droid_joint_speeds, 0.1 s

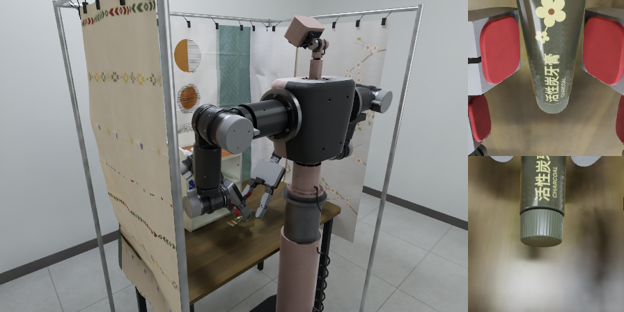R joints -84 97 91 -82 34 92 -96, 301 7 77, -5 66 -75, 100 8 1, 106. L joints -96 -92 -82 94 -28 -94 76, 298 46 60, 0 -50 -87, 100 1 0, 25. Camera -596 848 805, 72 -60 -34, -64 -77 0

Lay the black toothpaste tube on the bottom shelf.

[-0.01, 0.00, 0.00, 0.02, 0.00, -0.03, -0.03, 0.00, 0.00, 0.00, 0.00, 0.00, 0.00, 0.00, 0.00, 0.77]
